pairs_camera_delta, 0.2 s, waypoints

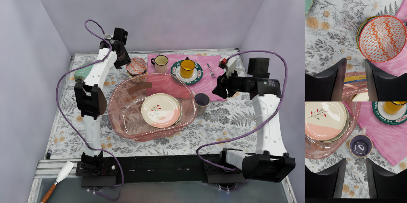R 277 -58 842, -57 -17 80, 70 -62 36, 33. L -158 -199 1050, -9 -4 100, 90 -43 7, 32. Camera 982, -2 -51 -86

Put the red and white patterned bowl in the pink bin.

R: position x=+0 y=+0 z=+0 rotation rx=+0.3 ry=+0.4 rz=+0.3 grip=+1 | L: position x=-1 y=-17 z=+13 rotation rx=+2.1 ry=+1.9 rz=+2.4 grip=+1
